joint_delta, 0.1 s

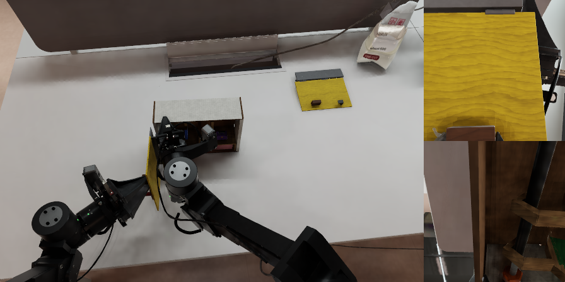R joints 42 142 102 41 32 89, 556 86 160, 98 19 -1, -1 1 -100, 3. L joints -4 104 38 58 46 -89, 414 136 140, 61 -79 -9, 15 0 99, 26. Camera 155 7 756, 50 -3 -87, -8 -100 0

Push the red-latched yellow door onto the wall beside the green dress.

R498506502507494496497 L499512519488498501474
